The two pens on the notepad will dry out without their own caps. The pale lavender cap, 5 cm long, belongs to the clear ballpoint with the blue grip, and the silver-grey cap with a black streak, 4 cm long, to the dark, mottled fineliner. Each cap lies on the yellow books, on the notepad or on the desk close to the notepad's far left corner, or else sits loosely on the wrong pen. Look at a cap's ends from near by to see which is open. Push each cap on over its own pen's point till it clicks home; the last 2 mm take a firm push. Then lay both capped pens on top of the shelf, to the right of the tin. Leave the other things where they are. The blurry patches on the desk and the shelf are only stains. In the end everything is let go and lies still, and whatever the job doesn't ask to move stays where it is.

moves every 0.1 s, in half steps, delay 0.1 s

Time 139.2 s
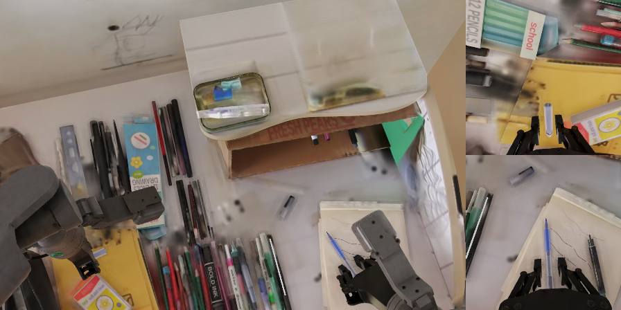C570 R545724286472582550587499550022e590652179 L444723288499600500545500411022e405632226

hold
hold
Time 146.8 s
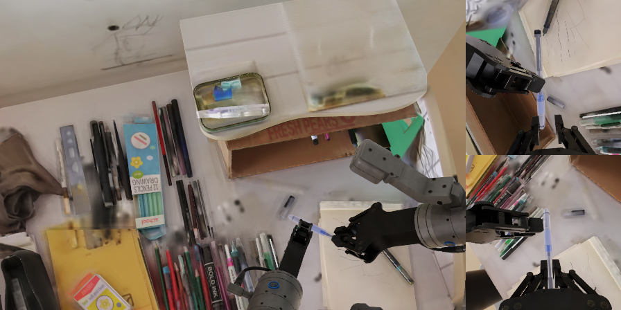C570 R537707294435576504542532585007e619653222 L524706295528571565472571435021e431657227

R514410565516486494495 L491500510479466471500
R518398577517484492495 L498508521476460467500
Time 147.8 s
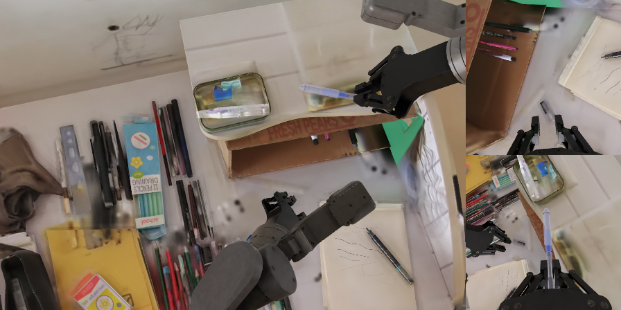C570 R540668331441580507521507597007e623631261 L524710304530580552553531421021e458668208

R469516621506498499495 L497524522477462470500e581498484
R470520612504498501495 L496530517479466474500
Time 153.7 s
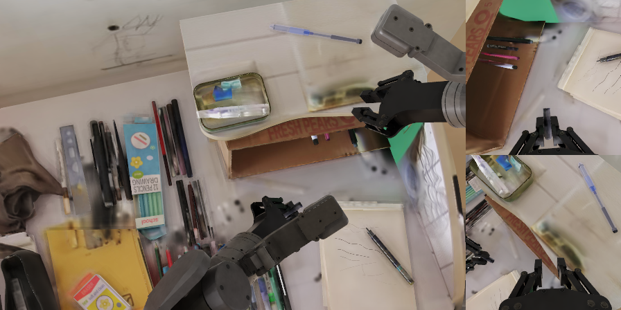C570 R544678330446577534552499585021e632633247 L522709303547568556548533419010e436662210

R540582387488526492500 L498480477530548516492
R541590393488526489500 L497480479532548517492
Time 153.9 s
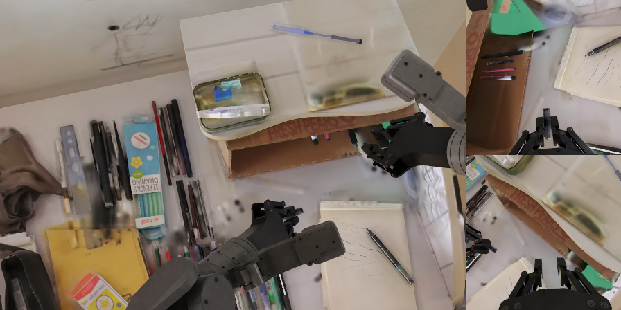C570 R547683321450579537559500581021e634635238 L522708302552565555536541416010e430659211

R542596395486528488500 L499482480527544513492
R538596393485528490500 L495486482522536510492
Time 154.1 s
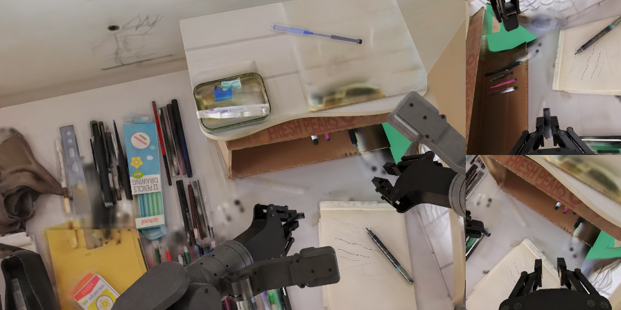C570 R553694310460583539569499573021e634638225 L522705299559562552515555418010e423654213

R532594406488524492500e495502417 L498490489517524507492e480484501
R528590420490520493500e496496437 L498496492511516505492e489492498
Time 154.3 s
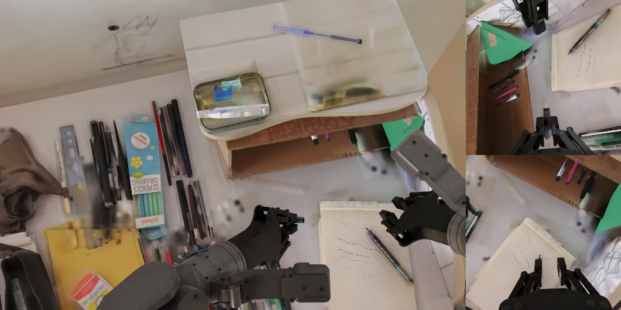C570 R557701302465585539574499567021e633640217 L522704298563560550506560420010e419651214

R519574443492512494500 L499498494503508502492
R511560462492508497500
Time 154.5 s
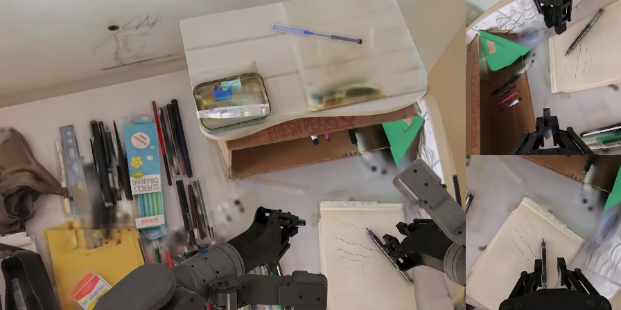C570 R560712294471587539579499561021e633640210 L522703297565559548500563423010e418650214

R505538482
R501524491
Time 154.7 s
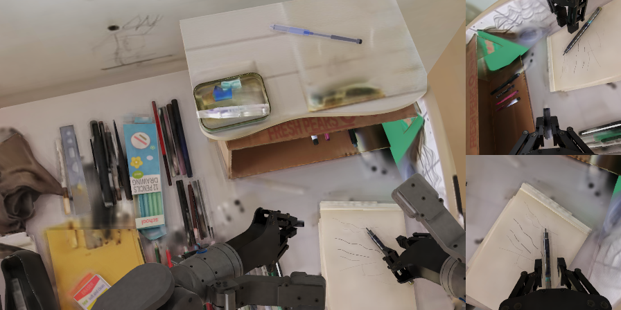C570 R561717291472588538581500559021e632640208 L522703297565559548500563423010e418650214

R499510497
hold
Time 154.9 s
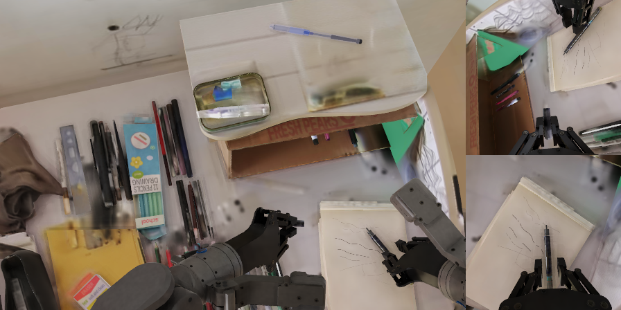C570 R561718290473588538581500559021e632640208 L522703297565559548499563423010e418650214

hold
hold
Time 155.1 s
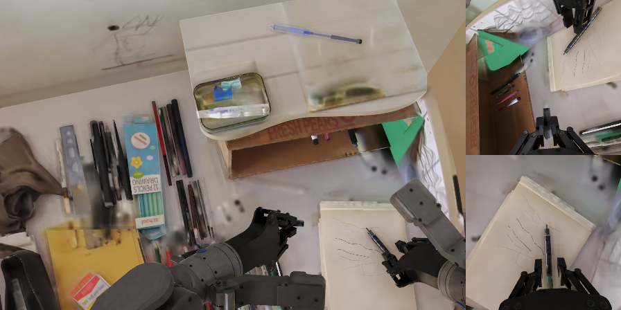C570 R561719290473588538581500559021e632640208 L522703297565559548499563423010e418650214

R499504502
R499508502
R500510500
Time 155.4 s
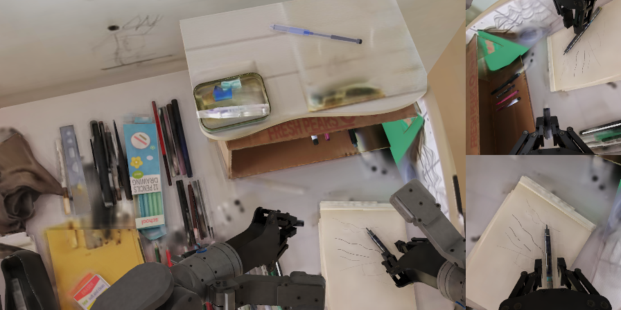C570 R561719290473588538581500559021e632641208 L522703297565559548499563423010e418650214

R500512500
R498514499
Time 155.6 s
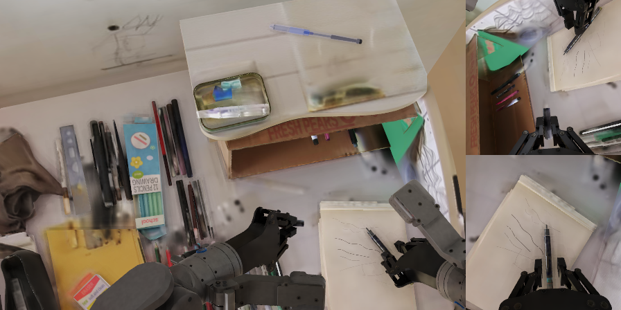C570 R561720290473588538581500559021e632641208 L522703297565559548499563423010e418650214

R498514499
R500512500
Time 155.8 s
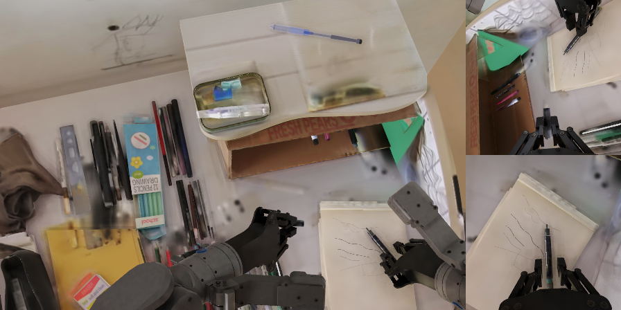C570 R561722290473588538581500559021e631641208 L522703297565559548499563423010e418650214

R500512500e504496508
R499512502e504496508
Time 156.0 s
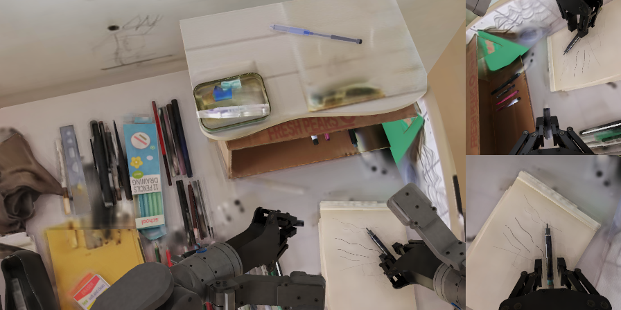C570 R561723290473588538581500559021e631641208 L522703297565559548499563423010e418650214

R502512501
R502512501
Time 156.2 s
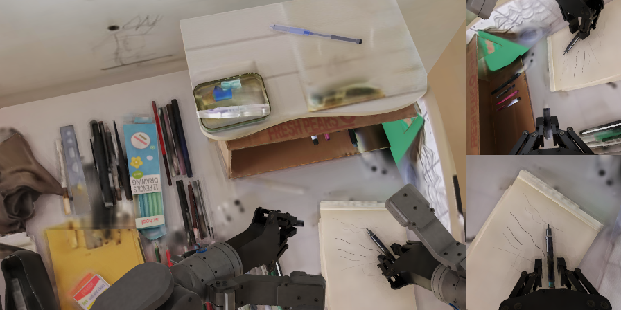C570 R561724290473588538581500559021e631641209 L522703297565559548499563423010e418650214

R503514499
R500500500
